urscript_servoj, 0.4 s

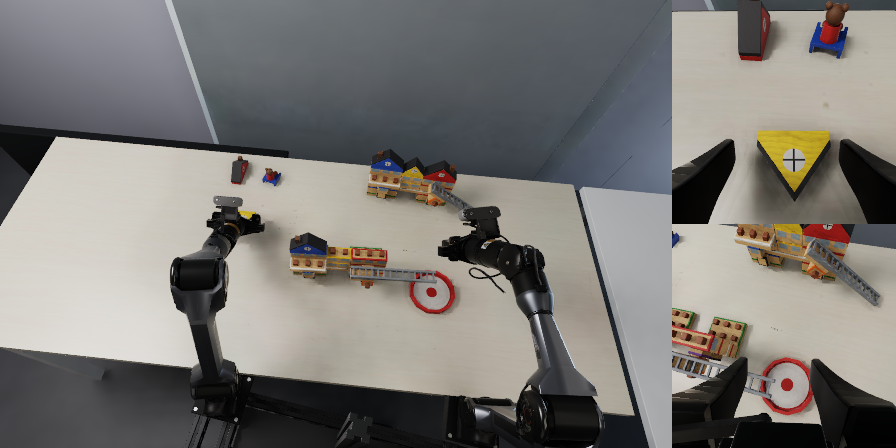R joints 11 79 -63 19 47 -16, 346 -218 247, 57 25 -78, 24 -96 -14, 56. L joints 6 114 -56 37 -15 -33, 481 367 39, 76 4 -65, 4 -100 -2, 87. Camera -120 43 1056, 51 3 -86, 10 -99 3
servoj([0.1857, 1.3739, -1.0999, 0.3356, 0.8201, -0.2868]) # right
rq_move(110) # right
servoj([0.1061, 1.9932, -0.9831, 0.6515, -0.2685, -0.5698]) # left
rq_move(27) # left

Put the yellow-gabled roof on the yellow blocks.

servoj([0.0901, 2.0617, -1.0057, 0.5546, -0.3109, -0.4863]) # left
rq_move(30) # left
